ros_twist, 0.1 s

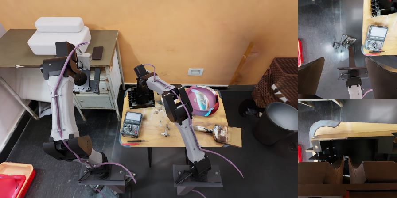R 465 74 23, 43 27 -86, 3 -96 -29, 10. L 273 269 312, 48 -1 -88, -3 -100 -1, 87. Camera -178 -24 905, 57 4 -82, 2 -100 -3

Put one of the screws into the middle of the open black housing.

right_twist: {linear: {x: 0.004, y: 0.000, z: -0.002}, angular: {x: 0.00, y: 0.00, z: 0.00}}
right_gripper: {position: 0.000}
left_twist: {linear: {x: 0.000, y: 0.000, z: 0.000}, angular: {x: 0.00, y: 0.00, z: 0.00}}
left_gripper: {position: 0.087}
